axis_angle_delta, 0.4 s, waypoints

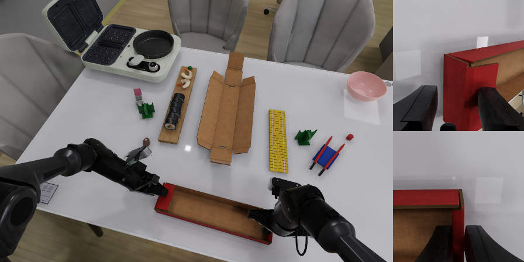R 283 -159 25, 0 0 -100, -5 -100 0, 9. L 307 157 36, -1 -70 -71, -6 -71 70, 32. Camera 105 -3 695, 54 12 -83, 22 -97 0

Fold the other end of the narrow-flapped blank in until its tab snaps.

right rotation: 0.00 0.00 1.00 0.1; gripper: 0.0
left position: -0.8 -1.8 0.4; rotation: 0.24 0.97 0.01 1.4; gripper: 3.2
